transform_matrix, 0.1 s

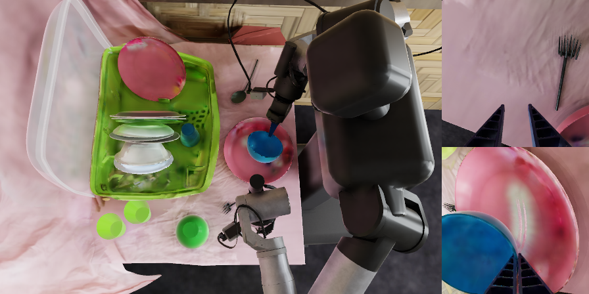R 141 -108 61, 34 51 -79, -43 -66 -61, 4. L 209 156 72, 0 0 -100, 50 -86 0, 30. Camera 320 284 1261, -1 -28 -96, -100 5 0
right matrix: 0.837 -0.430 0.338 0.141 -0.547 -0.662 0.513 -0.108 0.003 -0.614 -0.789 0.061; gripper: 0.004
left matrix: 0.864 0.504 0.002 0.209 0.504 -0.864 0.000 0.156 0.002 0.001 -1.000 0.072; gripper: 0.030

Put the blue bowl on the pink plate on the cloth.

right matrix: 0.837 -0.441 0.324 0.141 -0.547 -0.676 0.493 -0.109 0.001 -0.590 -0.807 0.054; gripper: 0.000
left matrix: 0.864 0.504 0.003 0.218 0.504 -0.864 -0.002 0.146 0.001 0.003 -1.000 0.068
